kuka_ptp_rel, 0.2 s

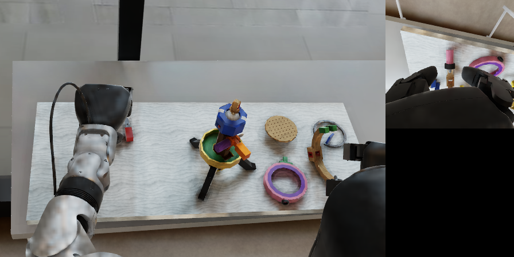R joints -75 -74 118 18 -60 -13 -80, 283 -188 107, 42 11 -90, -27 96 -1, 37, tips -21 76 125, -20 121 117, -53 60 56. L joints -39 45 -46 29 20 8 16, 417 187 82, 36 -17 -92, 87 -29 40, 30, tips 3 64 128, 3 101 131, 42 40 58. Camera -135 202 780, 61 -16 -78, -8 -99 14

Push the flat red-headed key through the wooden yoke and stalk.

R: GRIP(33.5)
L: PTP_REL {A1 0.01, A2 -0.36, A3 -0.23, A4 0.86, A5 0.06, A6 -0.40, A7 0.45}
L: GRIP(25.8)
